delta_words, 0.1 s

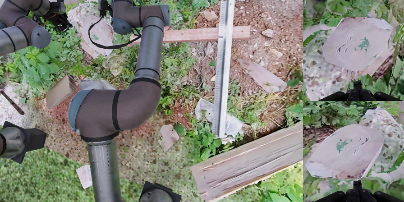R -357 925 472, -48 87 0, -4 -2 100, 0. L -575 874 453, 6 100 0, -4 0 -100, 0. Camera 955, -17 98 7, 99 17 0

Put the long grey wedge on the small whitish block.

R left 1 down 2 near 1 tipaway 0 close 1 L left 5 down 4 away 12 cw 1 tipleft 1 open 1
